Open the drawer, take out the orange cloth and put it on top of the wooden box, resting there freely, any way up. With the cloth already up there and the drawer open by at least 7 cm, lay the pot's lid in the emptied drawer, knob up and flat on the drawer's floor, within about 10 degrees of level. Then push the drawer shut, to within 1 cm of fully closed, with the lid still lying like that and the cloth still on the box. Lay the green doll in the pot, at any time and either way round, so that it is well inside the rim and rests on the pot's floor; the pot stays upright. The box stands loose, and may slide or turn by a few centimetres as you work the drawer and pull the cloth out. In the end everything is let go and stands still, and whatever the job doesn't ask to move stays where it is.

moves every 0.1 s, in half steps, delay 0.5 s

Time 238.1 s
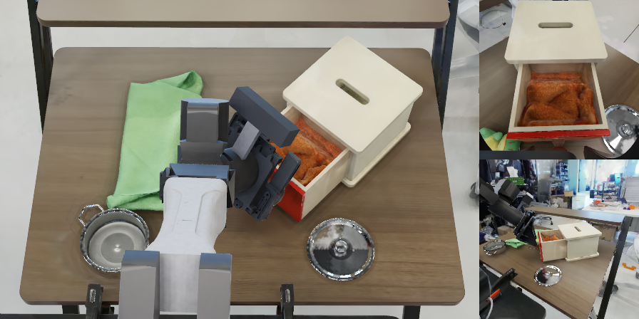C560 R505747385554568549568500426062

R500618460449492524500
R484584466466490516500
R479560470479492510500
R486552484488494507500
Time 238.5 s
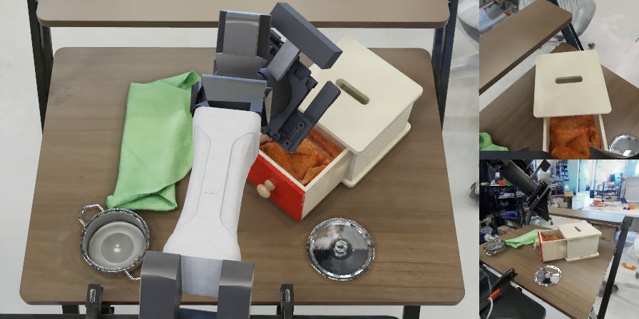C560 R513727399546572551566510426074

R489556488491496504500
R492542497496496502500
R493534503
R493530507
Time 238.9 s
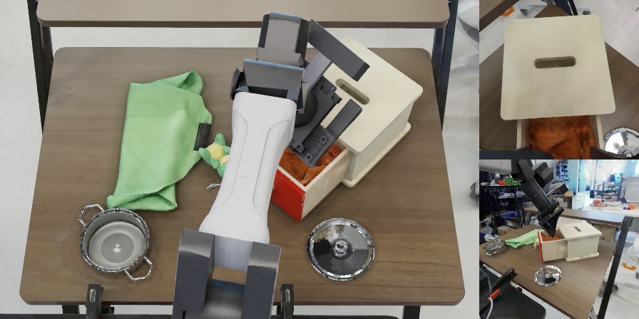C560 R517742396538585536566502425074

R493526507
R491526506
R491528504
R490534501
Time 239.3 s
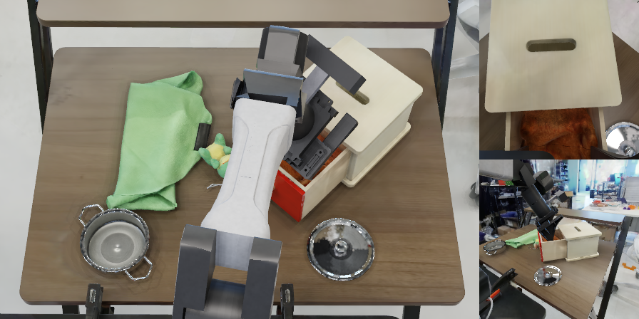C560 R516748394536588532566500425074

R489534498
R489532498496496502494
R489530498496496502494
R489524498496496502494
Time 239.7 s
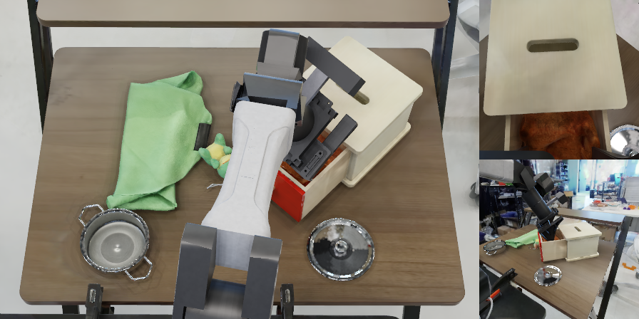C560 R516750395537587533566501425074

R489526495496496502500
R489524495494496501500
R489524495493496503500
R488522492493496503500
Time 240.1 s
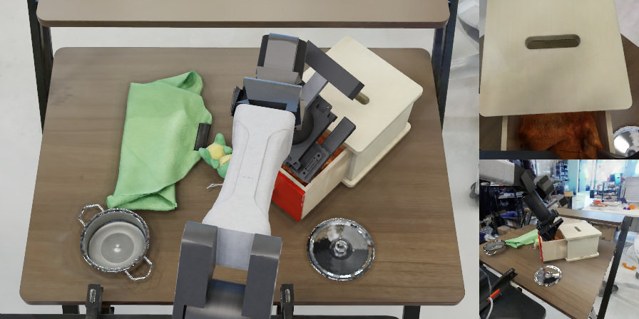C560 R516751395537587534566501425068

R490522494493496503500
R490522494493496503500
R490520494494498501500
R493520493
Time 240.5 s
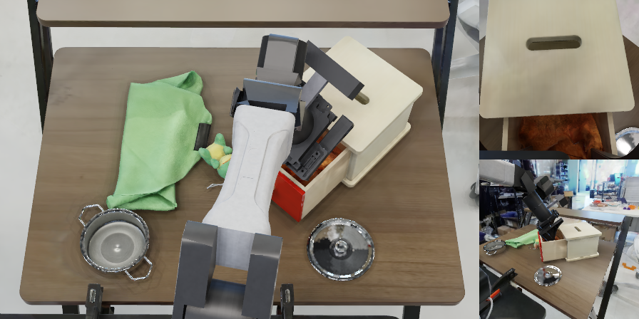C560 R516752395537587534566501425064

R495520492
R495520492
R495520492
R495518492
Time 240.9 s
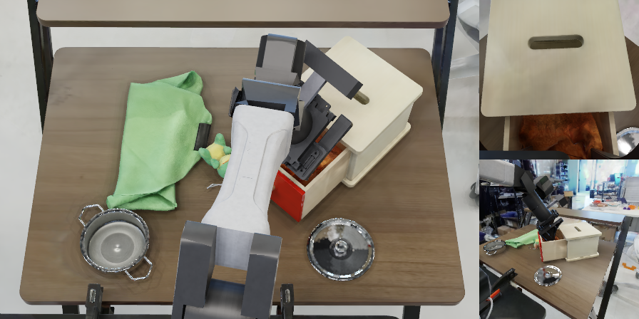C560 R515752395537587534567501426064

R497518493
R497516493
R497516493
R499516494
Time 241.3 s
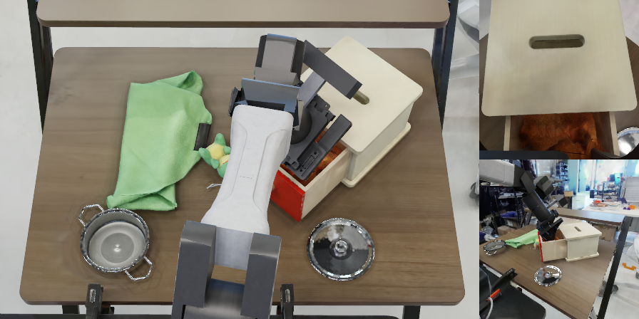C560 R515752395537587534567501426064

R499516494
R499514494
R499514494
R500512496
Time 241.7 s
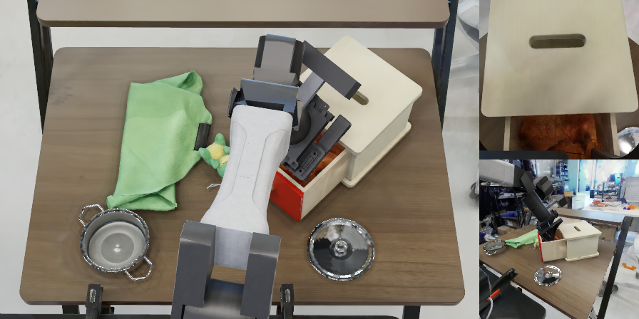C560 R515752395536587534567501426064

R500510496
R502510497
R502508497
R502508497
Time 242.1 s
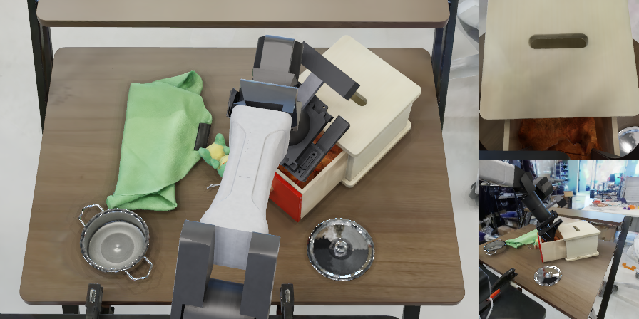C560 R515753395536587534568501426064

R502508497
R502506497
R502506497
R502508497
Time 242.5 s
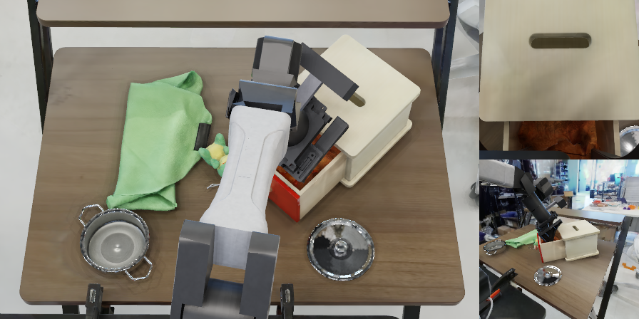C560 R514753395536587534568501426064

R502508497
R502508497
R502506497
R502508497
R502506497
R502506497
R502506497
R502506497
R502506497
R502506497
R502508497497500501495
R502506497499500502495
R502506497499500502495
R505504496499500502495
R505504496498502499495
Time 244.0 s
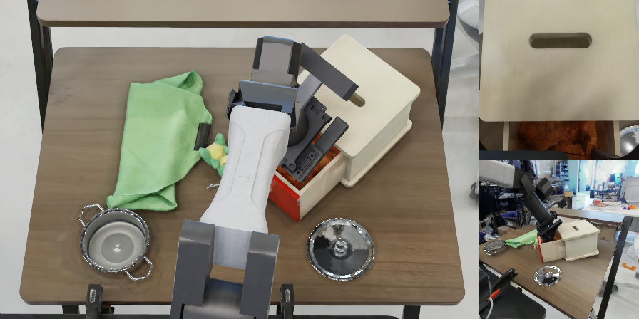C560 R514753395536587534568501426064

R505502496498502499495
R505504496498502499508
R504504498
R504502498
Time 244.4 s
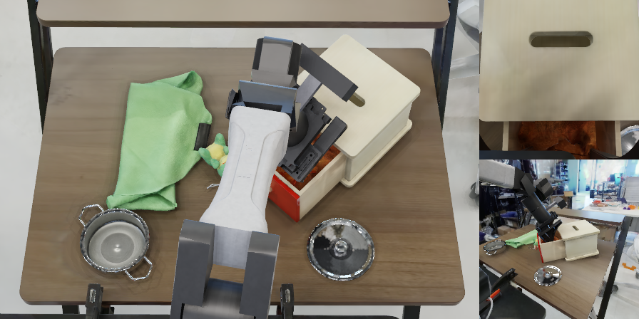C560 R514754395536587533568501427060

R504504498
R504502498
R504502498
R504504498
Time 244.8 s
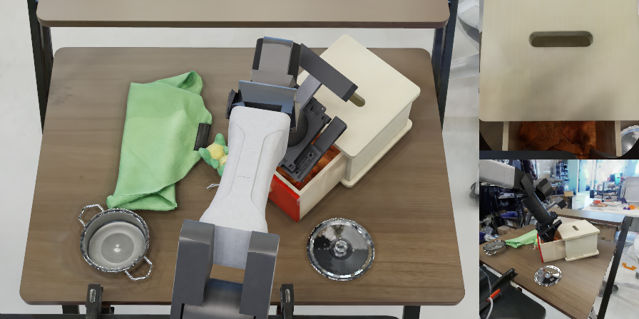C560 R514754395536587533568500427059

R504504498
R504504498
R504504498
R504504498
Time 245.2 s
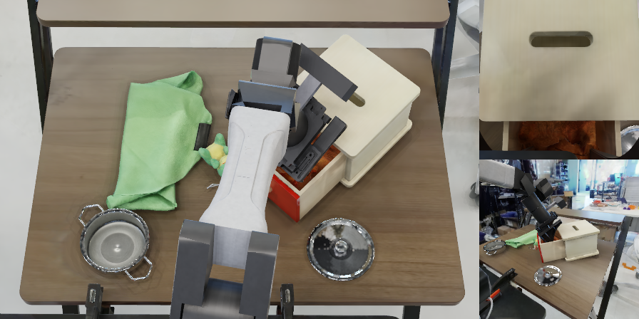C560 R514754395536587533568500427059

R504504498
R504502498
R504504498
R504504498
R504504498499500502505
R504504498
R504502498
R505502496
R505504496
R505504496
R505504496
R505504496
R505504496
R505504496
R505504496
R505504496
R505504496
R505496496
R505488496
R505470496
R505452496
R505436496
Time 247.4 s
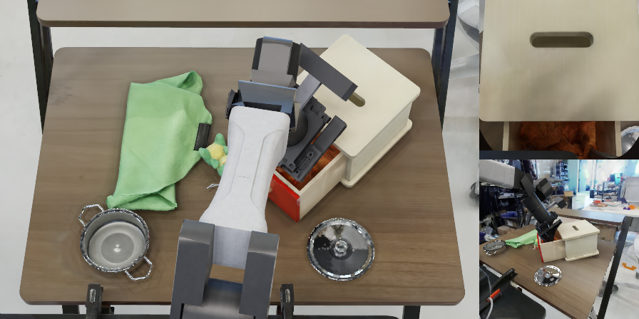C560 R514754395536587534568500427059

R504422498503502499493
R502406497507502497495
R502396497512502493493
R502382501519502489493
R504358505524502485493
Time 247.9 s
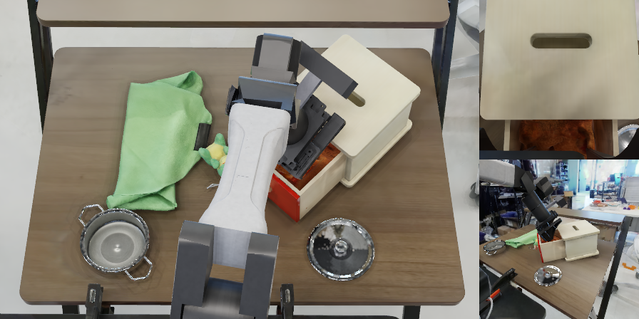C560 R514752395536588532568499427054

R510330511534502477493
R513342517535502479493
R521334518541504474495
R527358524538504477493
